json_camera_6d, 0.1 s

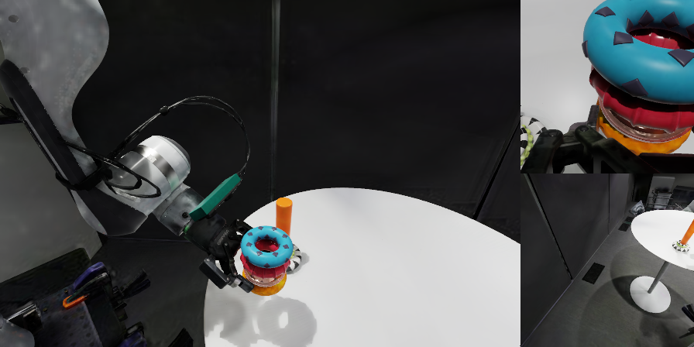R 0 198 510, 78 62 -2, -35 42 -83, 85. Camera 542, -1 -88 -47
{"arm": {"position": [0.000, 0.198, 0.510], "rotation": [0.512, -0.659, -0.551, -0.353, 0.424, -0.834], "gripper": 0.085}}

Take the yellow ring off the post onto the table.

{"arm": {"position": [0.017, 0.228, 0.534], "rotation": [0.458, -0.684, -0.568, -0.358, 0.443, -0.822], "gripper": 0.070}}
